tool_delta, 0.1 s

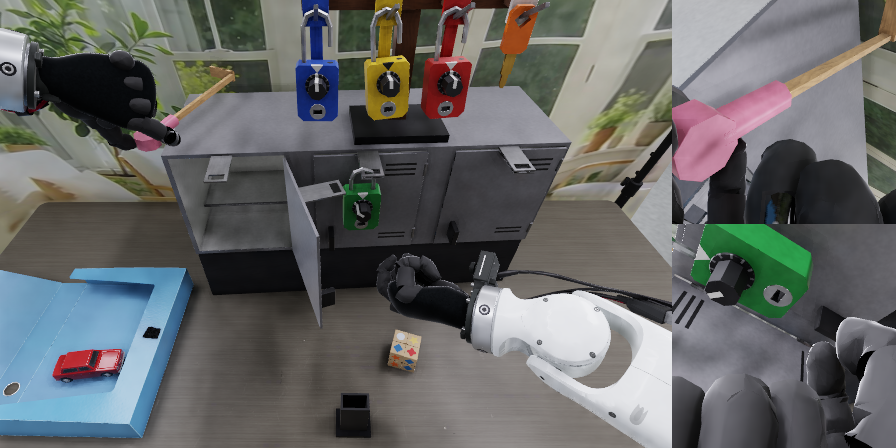R 98 458 399, -7 21 98, 100 1 7, 7, tips -25 -146 194, -15 -149 187, -16 -120 109, -5 -119 103, 9 -115 89. L -265 292 483, -16 88 44, 94 0 35, 29, tips -34 153 179, -20 180 176, -9 140 101, 4 137 77, 16 137 66. Camera 697, 0 69 73, 100 0 0

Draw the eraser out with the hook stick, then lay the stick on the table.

R500474496504500500498r500500500l500500500 L500500500500500500471t500500500i500500500l500500500
